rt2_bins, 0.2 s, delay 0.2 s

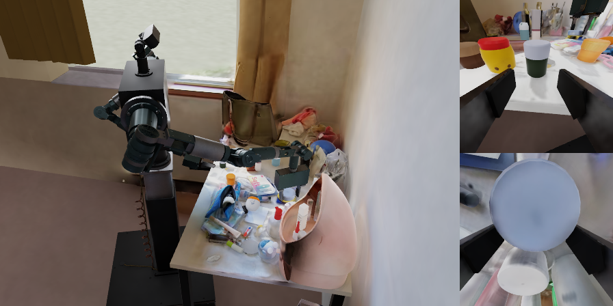R 604 -140 42, -1 1 -100, 98 18 0, 76. L 278 200 24, 93 -26 -27, -27 -96 0, 50. Camera 149 -1369 1162, 11 82 -56, 99 -14 0

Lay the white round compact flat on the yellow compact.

0 128 128 128 128 128 128 0 128 128 128 128 128 128 99
